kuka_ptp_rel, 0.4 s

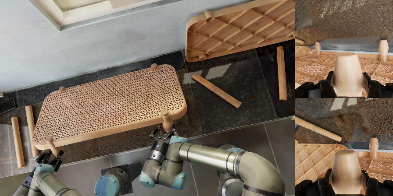R joints 156 -89 133 -121 -152 92, 236 -37 295, 76 -45 -47, 39 89 -22, 56. L joints 155 -91 134 -110 -152 99, 228 562 295, 71 -55 -44, 47 84 -27, 55. Camera 140 -49 1546, 20 7 -98, -21 -97 -11

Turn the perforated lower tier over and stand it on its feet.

R: PTP_REL {A1 0.37, A2 2.89, A3 1.95, A4 -5.57, A5 -0.57, A6 0.29}
R: GRIP(16.7)
L: PTP_REL {A1 0.24, A2 2.48, A3 2.12, A4 -5.64, A5 -0.17, A6 0.30}
L: GRIP(16.4)
